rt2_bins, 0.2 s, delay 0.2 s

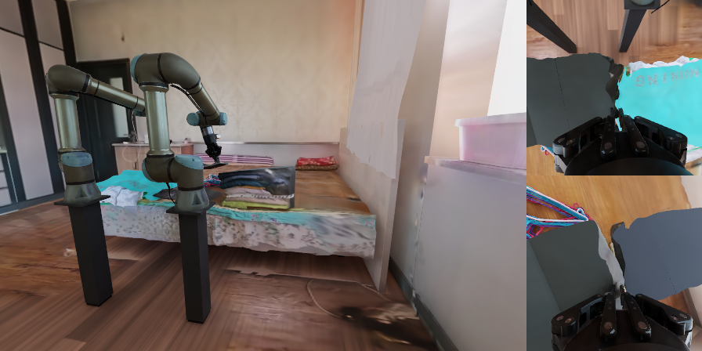R 449 -242 271, 3 -28 -96, -35 -90 26, 11. L 477 158 319, -1 0 -100, 3 100 0, 11. Camera -887 -803 438, 97 18 -18, 19 -98 0

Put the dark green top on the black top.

0 128 132 120 126 127 128 255 128 132 121 128 128 128 254
